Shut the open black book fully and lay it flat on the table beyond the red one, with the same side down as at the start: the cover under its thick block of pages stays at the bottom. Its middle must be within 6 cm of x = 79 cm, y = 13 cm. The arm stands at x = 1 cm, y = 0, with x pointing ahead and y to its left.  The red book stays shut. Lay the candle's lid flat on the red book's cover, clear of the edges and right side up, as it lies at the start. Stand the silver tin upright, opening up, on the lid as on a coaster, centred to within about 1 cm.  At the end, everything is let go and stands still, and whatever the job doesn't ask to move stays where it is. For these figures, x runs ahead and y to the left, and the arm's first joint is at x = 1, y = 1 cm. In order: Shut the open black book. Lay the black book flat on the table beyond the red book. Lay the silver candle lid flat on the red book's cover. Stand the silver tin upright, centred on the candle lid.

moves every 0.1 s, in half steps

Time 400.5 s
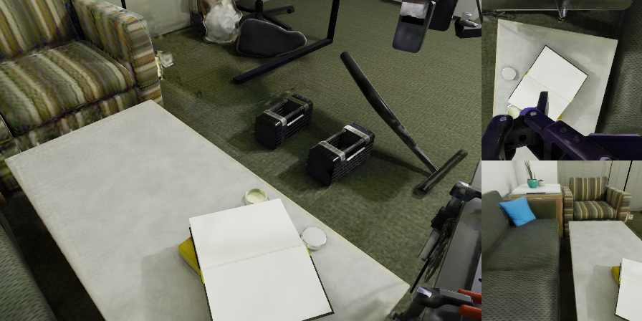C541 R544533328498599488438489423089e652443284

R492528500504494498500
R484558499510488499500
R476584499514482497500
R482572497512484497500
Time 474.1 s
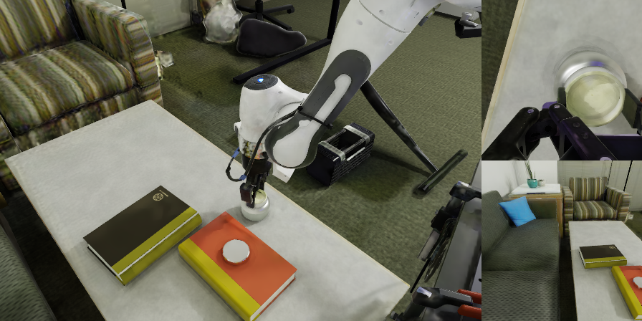C541 R514675414500600500455500411058e582523377

R500454492
R499412488
R495378478
R494356472
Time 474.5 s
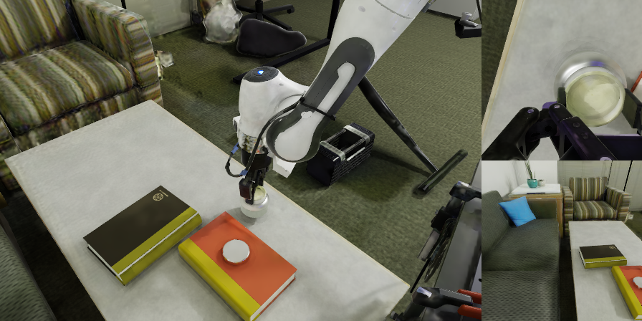C541 R513668413499600500456500410058e581517377

R489368449
R486390427
R492424431
R487452423
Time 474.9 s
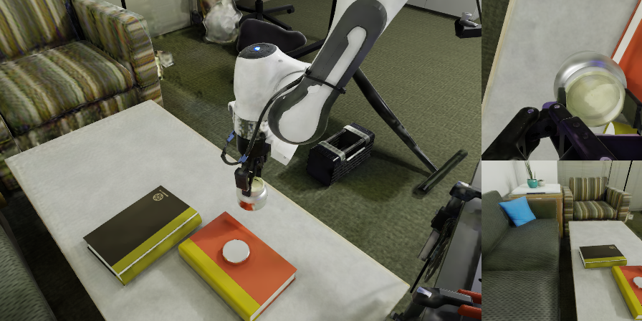C541 R511654404500600499456499410058e581503376

R479470421
R471478418
R467480416e452464461
R465480418e447462457
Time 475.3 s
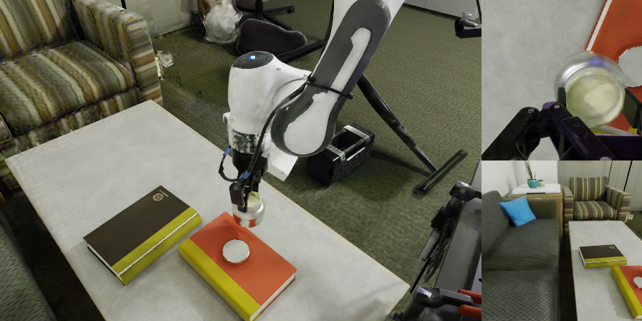C541 R508654390499600497456497410058e577499373

R465478422506502498490
R465482424506502498490
R466486432
R471490444
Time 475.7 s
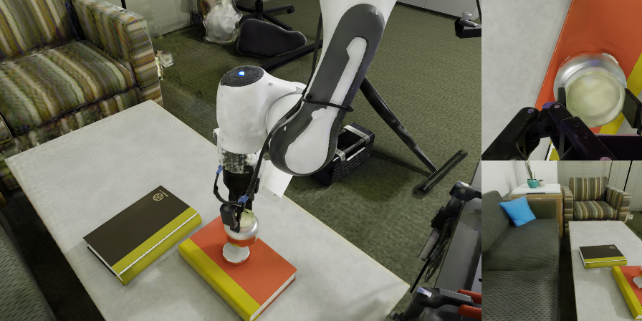C541 R505654378500600497455498411058e570497368

R478490467
R483500483
R486506497
R486512501
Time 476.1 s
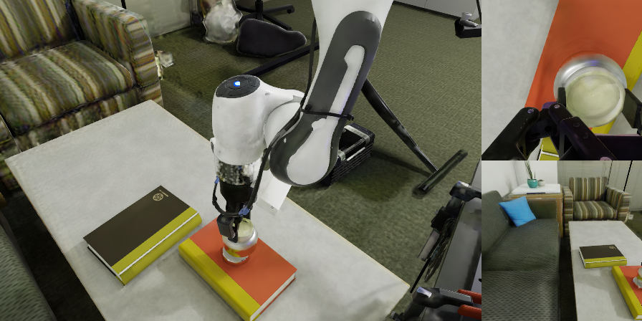C541 R504655373501600498455499411058e566497365

R482516501
R480520497
R476518499
R474520500
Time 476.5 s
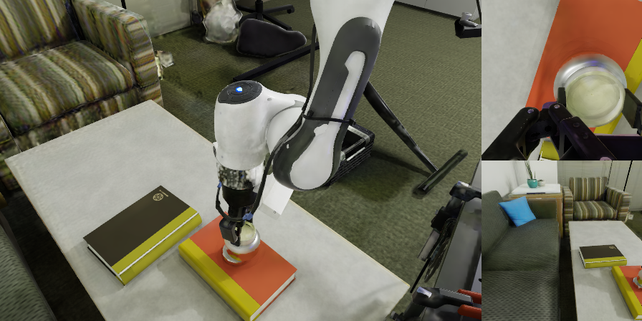C541 R505657372502600498455499411058e566498365

R472520504
R471522508
R471520510
R469516510
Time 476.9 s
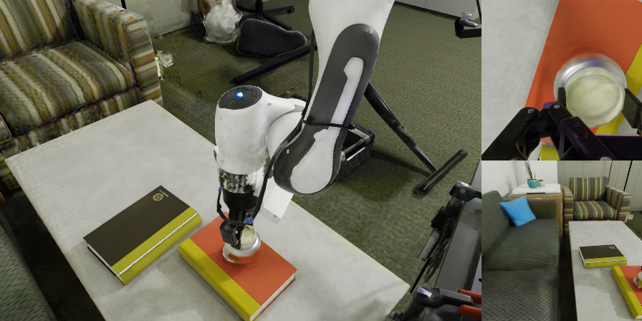C541 R505659371502600498455499411058e565499364

R469510508
R469506508
R471506508
R471506508
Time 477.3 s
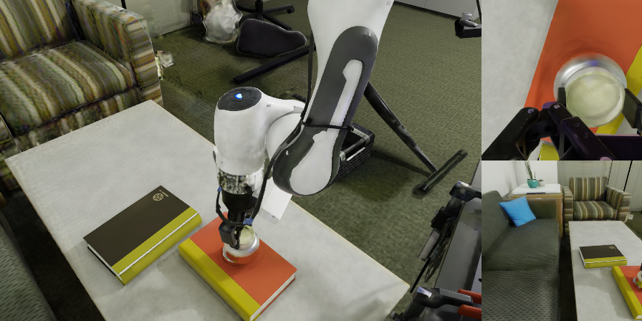C541 R504660372501600499455499411058e565500364

R476506507
R484506503
R492504502
hold
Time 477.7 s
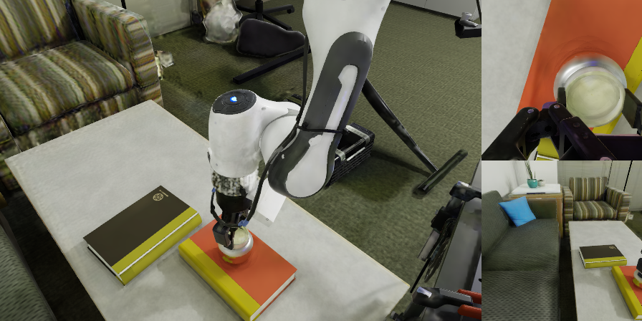C541 R501661372500600500455500411058e564502364

hold
R504498500
R504496500
R504496500
R504496500
R504496500
R504496500
R504496500
R502496500
R502496500
R502496498
R500496498
R500496498
R500496498
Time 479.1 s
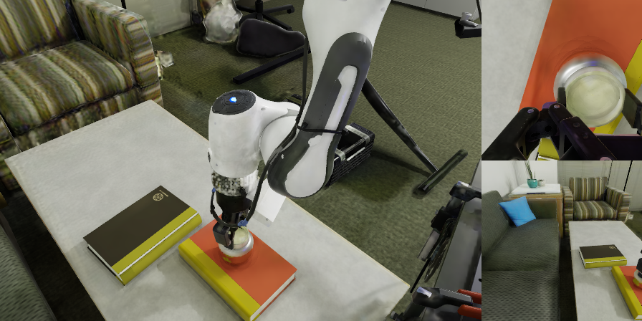C541 R501661373500600500455500411058e564502364

R502496498
R502496498
hold
R502498498
R504500498
R504500498500500500532
R502500498500500500532
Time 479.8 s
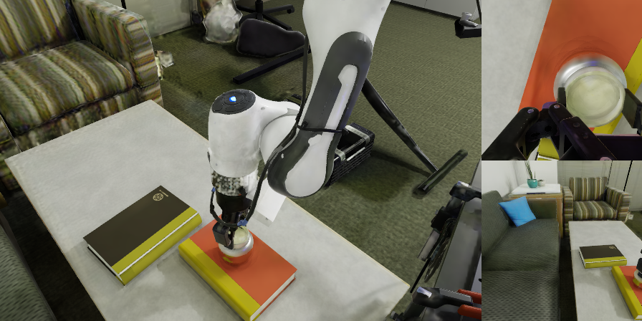C541 R501661372500600500455500411062e564502364

R502500500500500500532
R502502500500500500523
R502506498500500500514
R502508496498500500505
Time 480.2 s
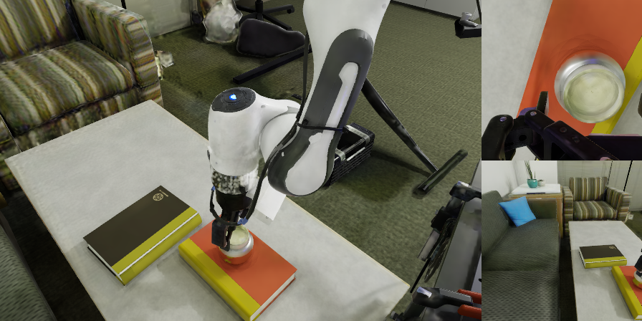C541 R501660372500600500455500411089e564501364

R502508498
R500508500
R498506500
R498506500
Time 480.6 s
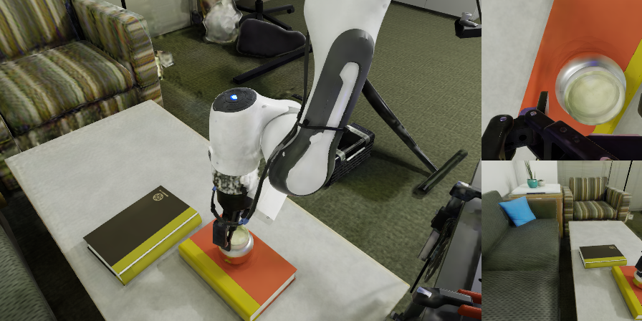C541 R502660372500600500455500411089e564501364

R498506498
R496506498
R496506498
R496484500
R496464502
R496424504
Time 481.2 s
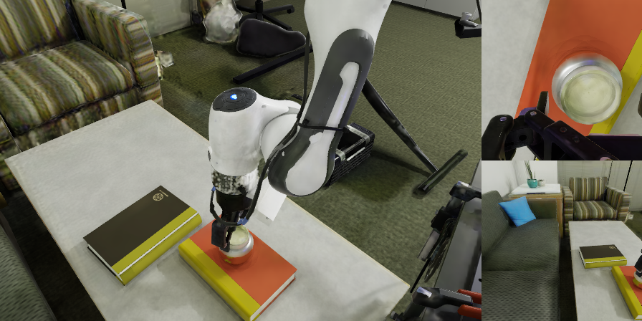C541 R501659372499600499454499411089e565500365

R502388504
R510398503
R518422501
R522454495
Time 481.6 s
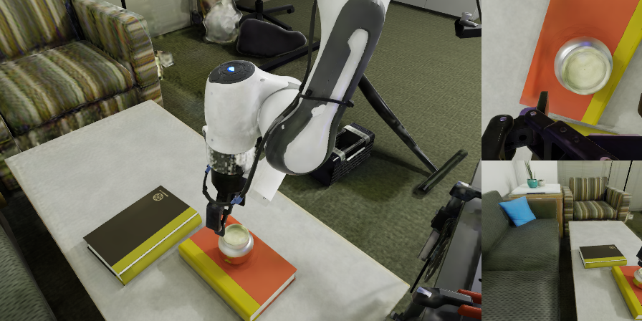C541 R499648373498600500455499411089e568493365

R521478491
R517488491
R510490497
R506490502
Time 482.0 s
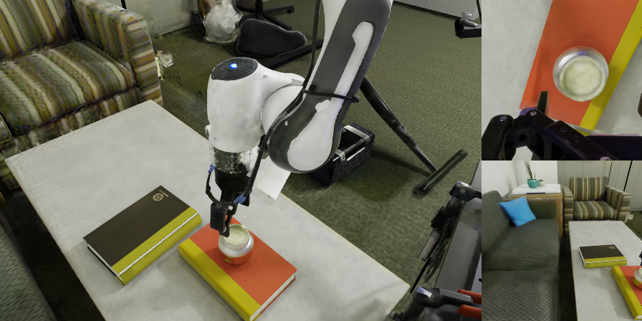C541 R501647372500600499455499411089e569490364

R502490506
R500494506
R500498504
hold
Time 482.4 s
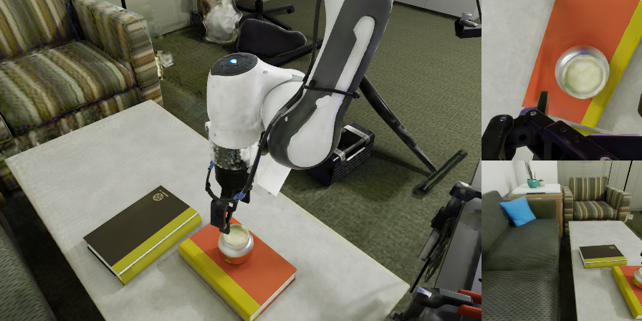C541 R501645372500600499455499411089e569489364

R500504502
R498504502
R498504502
R498504502
R496504500
R496504500
R496504500
R496504500
R496504500
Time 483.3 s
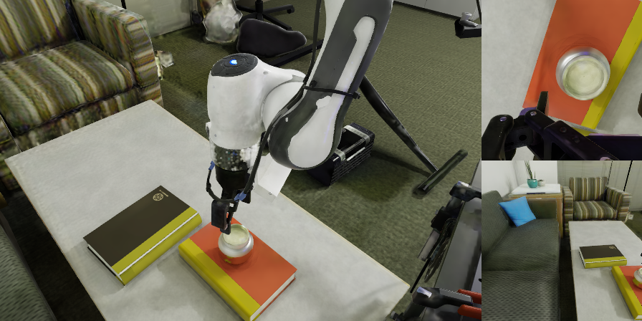C541 R502645372500600499455500411089e569489364

R496502502
R496502502
R496502502
R496502502
R496502502
R496502502
hold
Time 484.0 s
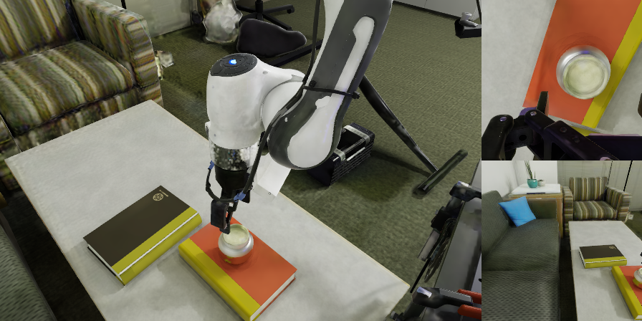C541 R502645373500600500455500411089e569489364

hold
hold
hold
hold
hold
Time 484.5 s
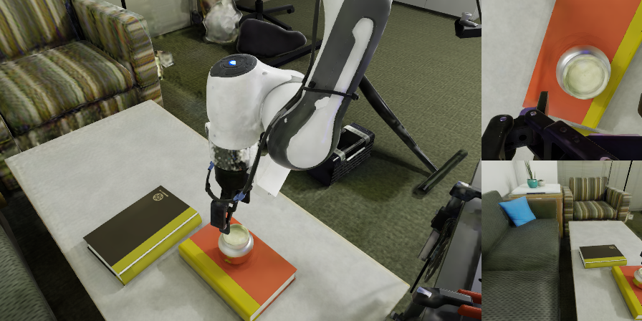C541 R501646372500600500455500411089e569489364

hold
hold
hold
hold
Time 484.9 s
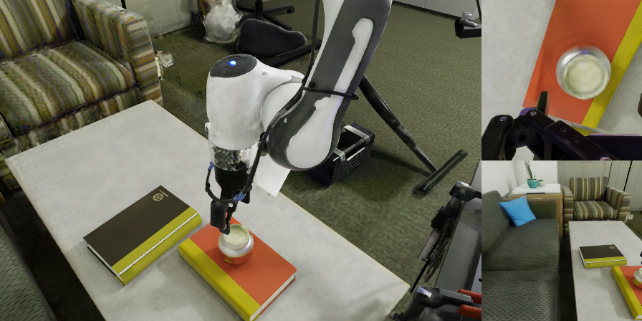C541 R501646373500600500455500411089e569489364

done
